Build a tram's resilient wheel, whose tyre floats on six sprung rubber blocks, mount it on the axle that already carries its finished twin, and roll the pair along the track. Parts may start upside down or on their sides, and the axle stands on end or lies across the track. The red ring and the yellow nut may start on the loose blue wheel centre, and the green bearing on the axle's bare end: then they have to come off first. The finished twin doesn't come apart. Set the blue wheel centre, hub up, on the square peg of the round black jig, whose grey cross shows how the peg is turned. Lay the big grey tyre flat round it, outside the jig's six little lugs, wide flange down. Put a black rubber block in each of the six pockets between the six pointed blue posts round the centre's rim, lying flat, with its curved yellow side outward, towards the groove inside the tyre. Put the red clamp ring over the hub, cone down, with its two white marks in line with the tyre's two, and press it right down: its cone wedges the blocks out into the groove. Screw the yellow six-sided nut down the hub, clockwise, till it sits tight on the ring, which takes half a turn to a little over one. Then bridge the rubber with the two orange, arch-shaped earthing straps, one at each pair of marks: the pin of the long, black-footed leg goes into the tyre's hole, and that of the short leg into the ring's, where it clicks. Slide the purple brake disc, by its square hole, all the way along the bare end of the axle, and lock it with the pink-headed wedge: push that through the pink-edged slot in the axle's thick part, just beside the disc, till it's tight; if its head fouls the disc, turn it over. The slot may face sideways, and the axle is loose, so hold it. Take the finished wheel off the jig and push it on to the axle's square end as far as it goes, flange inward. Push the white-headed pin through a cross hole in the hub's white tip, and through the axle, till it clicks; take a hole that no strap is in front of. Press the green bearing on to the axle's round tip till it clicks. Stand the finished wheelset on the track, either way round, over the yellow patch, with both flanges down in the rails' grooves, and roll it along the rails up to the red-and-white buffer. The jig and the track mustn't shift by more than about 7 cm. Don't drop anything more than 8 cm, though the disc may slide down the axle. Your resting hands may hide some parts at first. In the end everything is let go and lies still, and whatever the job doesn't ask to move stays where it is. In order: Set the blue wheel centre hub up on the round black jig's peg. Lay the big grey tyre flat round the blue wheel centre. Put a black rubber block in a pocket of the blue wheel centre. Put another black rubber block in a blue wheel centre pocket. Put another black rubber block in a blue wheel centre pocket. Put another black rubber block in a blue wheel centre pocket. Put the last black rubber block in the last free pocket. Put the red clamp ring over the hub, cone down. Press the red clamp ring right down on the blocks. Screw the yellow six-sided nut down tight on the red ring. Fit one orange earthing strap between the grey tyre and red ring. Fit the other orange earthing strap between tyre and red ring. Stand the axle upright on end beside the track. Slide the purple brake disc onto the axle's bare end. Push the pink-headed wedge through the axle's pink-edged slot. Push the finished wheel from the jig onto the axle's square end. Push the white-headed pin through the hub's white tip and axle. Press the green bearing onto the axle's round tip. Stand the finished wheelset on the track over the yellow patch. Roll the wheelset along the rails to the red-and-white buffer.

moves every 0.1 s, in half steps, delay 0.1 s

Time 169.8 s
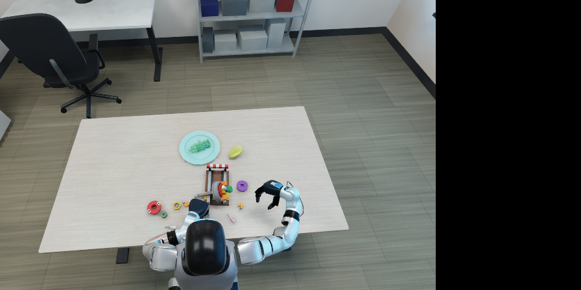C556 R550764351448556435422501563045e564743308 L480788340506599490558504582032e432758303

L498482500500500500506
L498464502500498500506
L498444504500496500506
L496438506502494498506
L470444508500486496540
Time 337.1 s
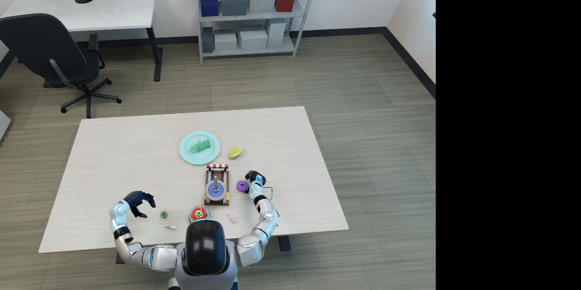C556 R536793387425564515525506597075e548742327 L419766341550579465555502584042e415745295

R490512505
R492518504
R494518504
R500512502
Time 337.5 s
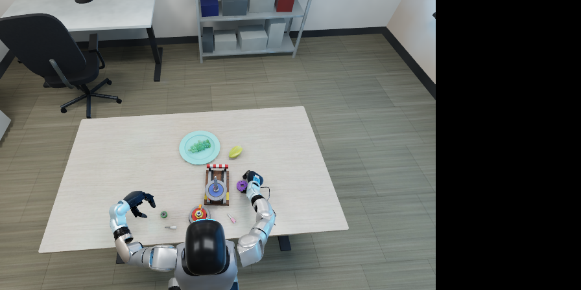C556 R533795388424563515524507597075e545743328 L419766341550579465555502584042e415745295

R502512500
R500514500
R496516500
R496518498
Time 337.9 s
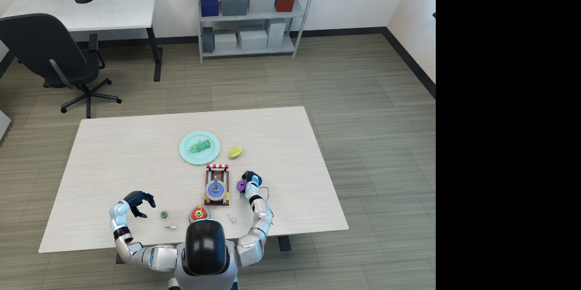C556 R532796388424563515525506597075e543744328 L419766341550579465555502584042e415745295

R500516498
R502510498
R506506496
R504506494
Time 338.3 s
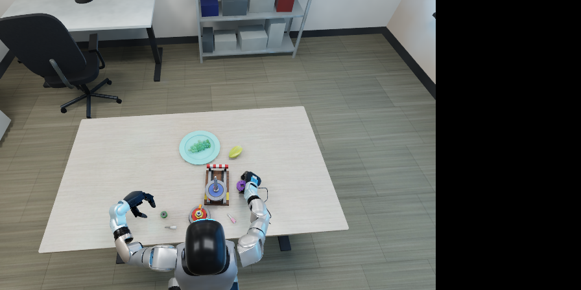C556 R531798389424563516525505597075e540745329 L419766341550579465555502584042e415745295

R504506496
R506506496498502500469
R504506496498502500469
R502504494498500500479
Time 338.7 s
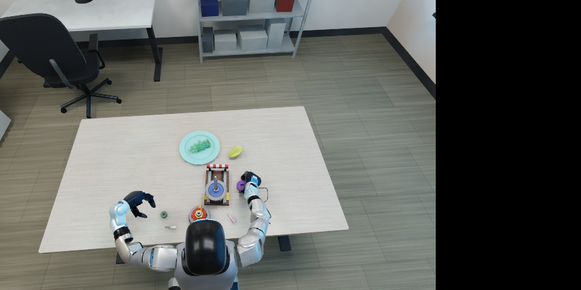C556 R531798389424563516525506597065e540745329 L419766341550579465555502584042e415745295

R502504496498500500489
R504506496498500498489
R504506496498502498489
R502504496
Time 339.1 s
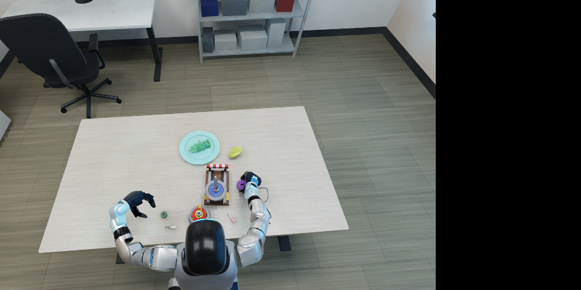C556 R531798389424563516525506597061e540745329 L419766341550579465555502584042e415745295

R502504496
R504506496
R504506496
R504506496
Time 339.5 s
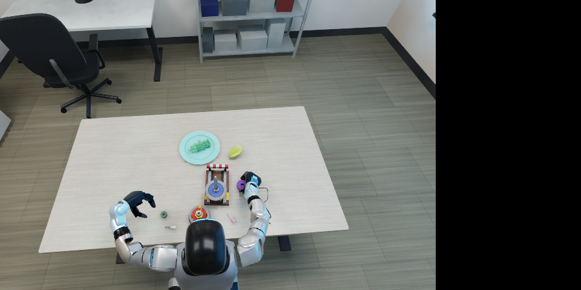C556 R531798389424563516525506597061e540745329 L419766341550579465555502584042e415745295

R500504496
R502504494
R502504494
R504504496
R504506496
R504506496
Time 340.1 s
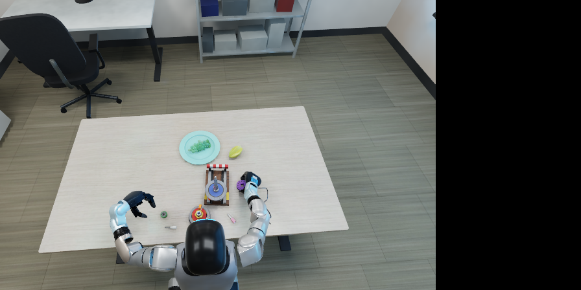C556 R531798389425564516525506597061e541745329 L419766341550579465555502584042e415745295

R502504496
R502504496
R502486496
R504468496
R502452496500498502490
R496444498500494504490
R498420494500486504490
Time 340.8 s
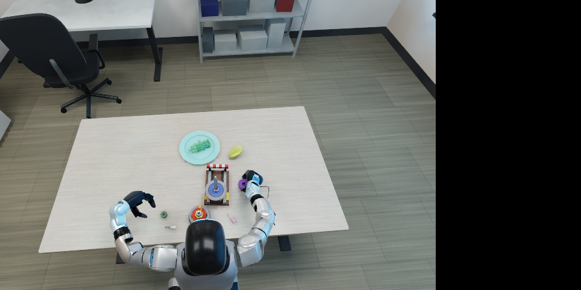C556 R533792388426565515525505597061e546741328 L419766341550579465555502584042e415745295

R497402490498480504490
R483388483498476504490
R469386478498476504490
R459386474498478504490
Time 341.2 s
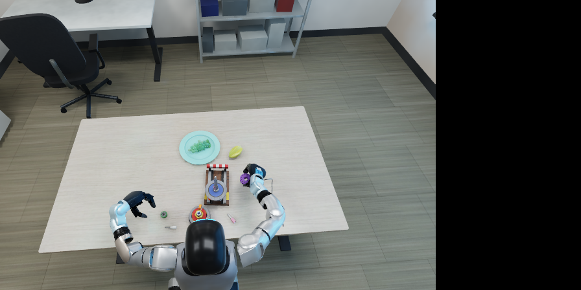C556 R534774388424565507514505599061e554732327 L419766341550579465555502584042e415745295

R453386472498480504490
R447388471498480504490
R446392469498482504490
R444398469496482502490
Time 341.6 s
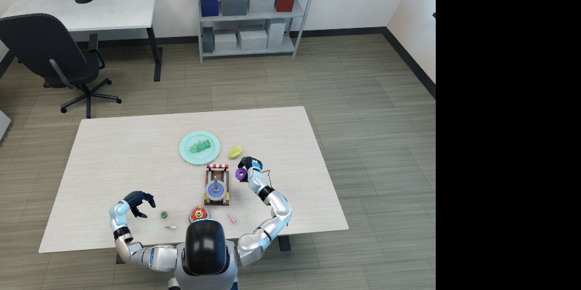C556 R525754384424564497501505600061e557721326 L419766341550579465555502584042e415745295

R446400469496482502490
R443410473498484502490
R441422473498484502490
R439428475498482502490
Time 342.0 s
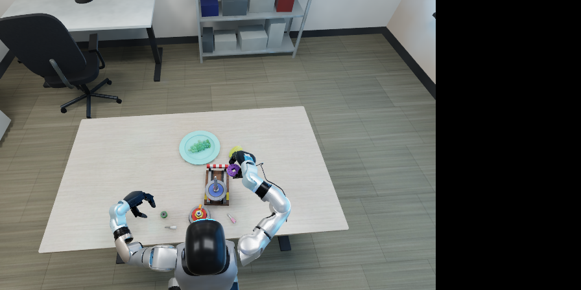C556 R515736379424564488489506599061e554713328 L419766341550579465555502584042e415745295

R437430475500482502490
R437456479500480500490
R445482483500482500490
R454494490500484502490
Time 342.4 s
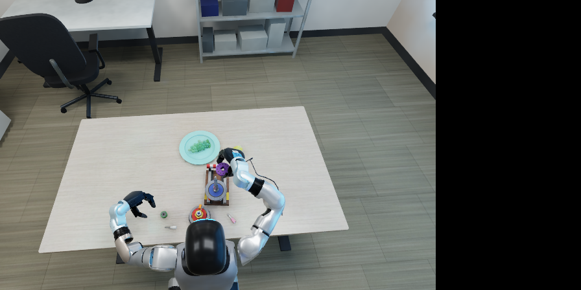C556 R503726375427564477475507597061e549707331 L419766341550579465555502584042e415745295

R464494492500488502490
R476500497502492502490
R486508499504496502490
R490512501504496502490
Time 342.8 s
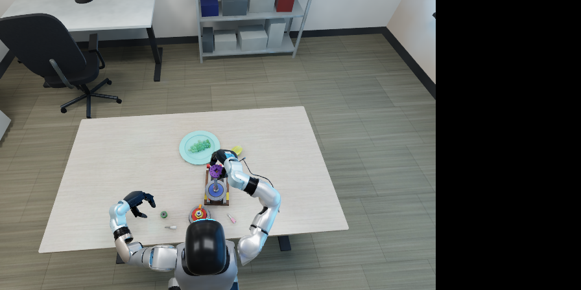C556 R497727373429564471469508595061e545708333 L419766341550579465555502584042e415745295

R490512501
R490508501
R492510502502498502490
R492510502502496502490
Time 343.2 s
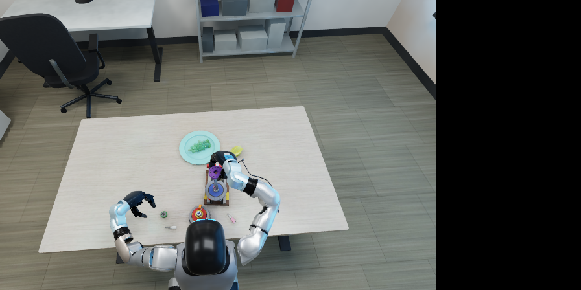C556 R496730373429564470467508594061e545709333 L419766341550579465555502584042e415745295

R494506502
R494500502
R496496502
R496496502
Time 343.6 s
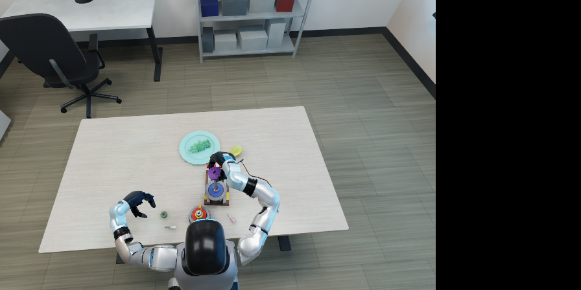C556 R495731373429564469466508594061e545710334 L419766341550579465555502584042e415745295

R498496502
R498496502
R498496502
R498496502
R498496502
R498496502
R498496502
R498496500
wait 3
